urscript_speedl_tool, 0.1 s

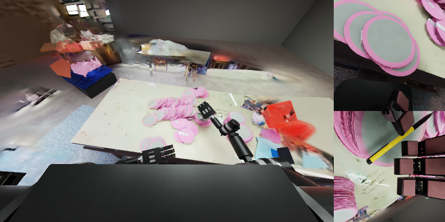R 398 788 638, -51 75 42, 44 -19 88, 10, tips -20 93 159, -32 112 142, -40 119 107, -36 139 83. L -59 868 196, 61 64 -48, -52 -14 -84, 117, tips -32 -93 163, 55 -218 212, 50 -243 185, 46 -260 152. Base. Camera 932, 0 76 65, 100 0 0

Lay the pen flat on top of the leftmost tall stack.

speedl(in_tool([0.001, 0.011, 0.004, 0.00, 0.00, 0.00]), a=5) # right
rq_move(236) # right
set_thumb([0.000, 0.000, 0.000]) # right
set_index([0.000, 0.000, 0.000]) # right
set_middle([0.000, 0.000, 0.000]) # right
set_ring([0.000, 0.000, 0.000]) # right
speedl(in_tool([0.000, 0.000, 0.000, 0.00, 0.00, 0.00]), a=5) # left
rq_move(11) # left
set_thumb([0.000, 0.000, 0.000]) # left
set_index([0.000, 0.000, 0.000]) # left
set_middle([0.000, 0.000, 0.000]) # left
set_ring([0.000, 0.000, 0.000]) # left
set_base([0.000, 0.000, 0.00])
